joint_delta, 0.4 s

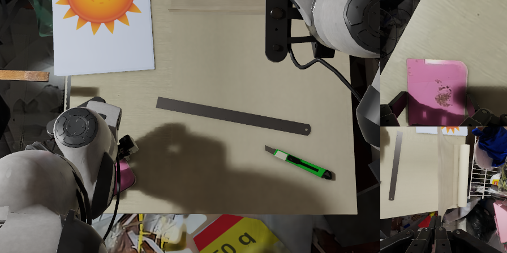R joints 26 -46 16 -141 -12 105 -22, 304 -192 437, 37 -21 -91, 80 -42 42, 3. L joints -21 13 -6 -158 6 170 -35, 331 205 4, -1 -1 -100, 3 -100 1, 88. Camera 55 153 1309, 20 -11 -97, -47 -88 0

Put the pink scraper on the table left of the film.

R500500499499502509503497 L492500512499521504489501
